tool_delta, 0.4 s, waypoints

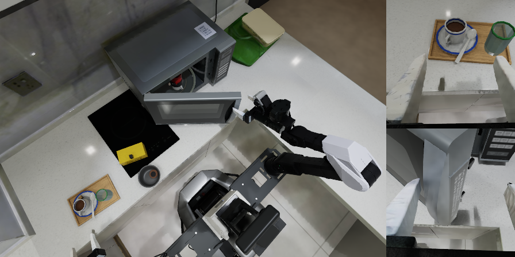R 210 694 368, -61 37 70, 76 1 65, 90. L -396 772 -163, -56 37 74, 80 -1 60, 69. Camera 926, 0 94 34, 100 0 0

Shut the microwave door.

R489544553497504500501 L500500500500500500501
